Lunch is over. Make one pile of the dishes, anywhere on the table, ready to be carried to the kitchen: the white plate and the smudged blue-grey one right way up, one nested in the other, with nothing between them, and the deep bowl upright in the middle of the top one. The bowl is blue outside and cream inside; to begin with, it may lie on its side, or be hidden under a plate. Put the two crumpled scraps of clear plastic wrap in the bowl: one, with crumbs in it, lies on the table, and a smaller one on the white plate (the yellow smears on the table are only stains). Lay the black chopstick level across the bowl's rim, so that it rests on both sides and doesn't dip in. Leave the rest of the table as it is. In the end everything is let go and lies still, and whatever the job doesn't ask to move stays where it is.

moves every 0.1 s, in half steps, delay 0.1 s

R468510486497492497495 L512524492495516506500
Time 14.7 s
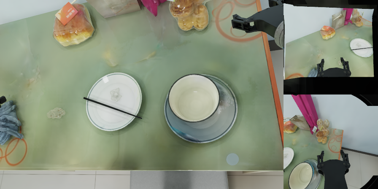C564 R527618337478557579596500527072e525611212 L342624313534561572590501457073e347597193

R432518471494482495495 L524548487489532509500
R394528454491472492490 L535580477481548516495
R378534446489468491492 L542596473479558519495e419432536
R366538441488464492488 L544598470477560520493e417426550
R369536441488464492491 L539598467477558520500
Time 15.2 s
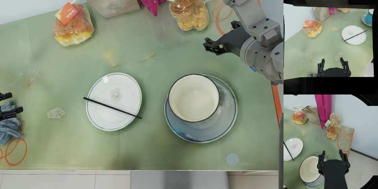C564 R506624328467563570589497545061e526610208 L350639309549572549568504427068e336588198

R369536441488464490488 L532574475483544514500
R369536441489464491491 L523552485487530510500e466460552
R368532442489464491488e500502518 L512524495493516505500e471460533
R368532442489466491492e494506532 L498510496496506505500
R364528444490464494488 L498502499
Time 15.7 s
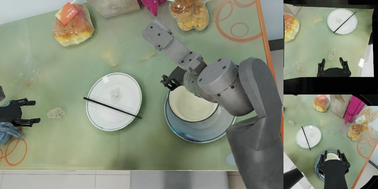C564 R474634313455574550571496570043e529609209 L356653304552582525544500410065e325578210

R366530444491464492491 L500502500
R375534446489466491488 Le489478504
R375532446488466492492 Le486472504
R403522459492474494492e463510547 L497502495
R430516471495482496500e463510531
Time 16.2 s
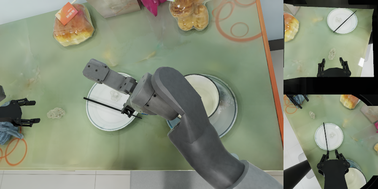C564 R442642299449581529548499588026e526611222 L356653304552582525543500410065e324575211

R460508485497490500500
R487502497
hold
hold
hold
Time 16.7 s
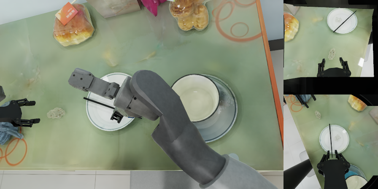C564 R436643297448582525542500591023e521612225 L356653304552582525543500410065e323574211

hold
hold
R481516507 L507514504500514506500
R460530516 L516526506498530512500
R435548524498496499494 L519536511495542515494
R422558530500496500494 L523538517496548517494
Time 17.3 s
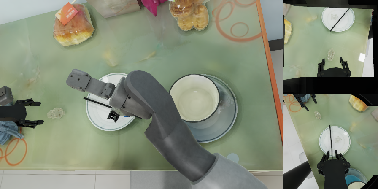C564 R430648299448582524542500591022e516613226 L358657304550585516529500404064e323575217

R430566530500496500493e423508508 L526548519498534512500e515524563
R443568520 L527554518499518504500e515520547
R467556511 L513550506497506503500
R483544504 L512536505
R495530503 L503518503500500500494
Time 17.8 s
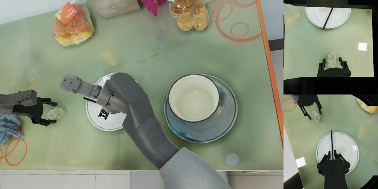C564 R416662305447582523539499592015e502614228 L363670306545589503508500400059e327581229

R494520500 L502506501500500500494
R497510500e508498506 L499500502502500501488e492484506
Re509498508 L500500500500500500488e490484505
R506504502501500498494 L497500500500500500488
R504502501500500500494 L499498502500500500488
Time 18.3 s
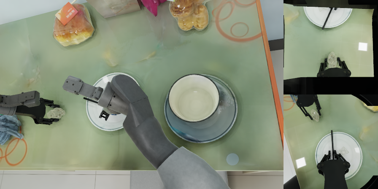C564 R415665305447582523540500592014e501614229 L363671306545589504508500400043e327580230

R504502501500500500492 L499498502500500500488
R504502501498500499494 L500500500500500500488
R503502500500500500495 L500500500500500500488
L500500500500500500488
L500500500500500500488
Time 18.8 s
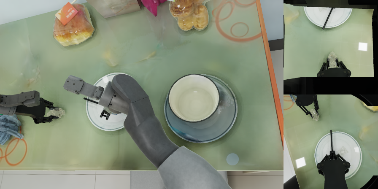C564 R415666305447582523539500592004e502614229 L363671306545589504508500400026e327580230

L500500500500500500494
R501500498498500499504 L500500500500500500494
L500500500500500500494
L500500500500500500504
hold
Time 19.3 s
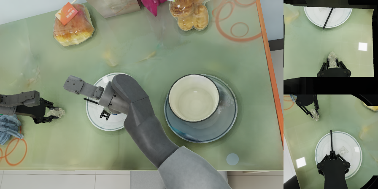C564 R415666305447582522540500592004e502614230 L363671306545589504508500400026e326580230

hold
R502466501 L503470500
R506434502 L506438500
R533406523503506503500 L541430501
R565402535504512501500 L578440498502504501500
R600428549504518501500 L613452494501508498500e501498514
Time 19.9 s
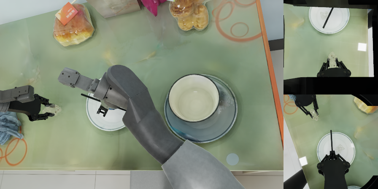C564 R421654306449583523542502591004e507613232 L368661306545589504509499400026e325576229

R618454556504520501500 L625460496501508498500e509510526
R632480555502522501500 L631464494501508498500
R630490554502522501500 L634462497501508498500
R632500552500522500500 L636464495501508498500
R632504552500522500500 L637466496501508498500
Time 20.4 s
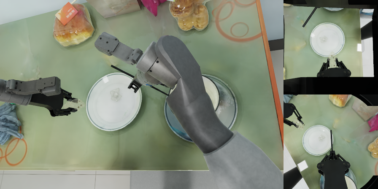C564 R451646319453582533558500582004e521611231 L399651305545589502504500400026e329581237

R633512553500522500500e526494482 L637470493501508498500e548530567
R632516552500522500500e520496486 L639472495501508498500e553522574
R630524551500524500500 L636476495501508498500
R629530549500522500500 L634478497501508498500
R621546546500520500500 L634482497501508498500
